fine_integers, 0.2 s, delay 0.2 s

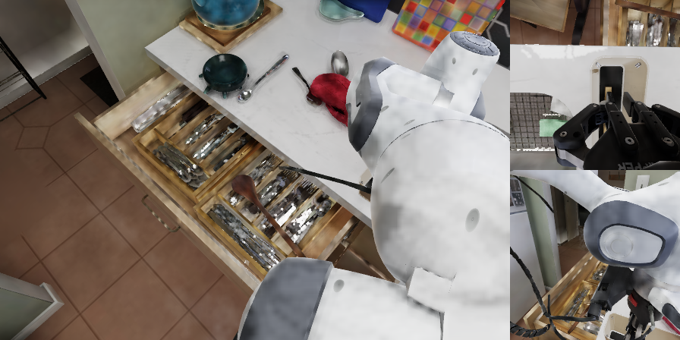R 345 -439 276, -2 10 -99, 96 28 1, 22. Camera 167 -13 952, 43 -24 -87, -51 -86 -2
34482,-43881,27603,-18332,-24532,-1098,2217

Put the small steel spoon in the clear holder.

39704,-44145,33059,-16720,-26299,-800,2226
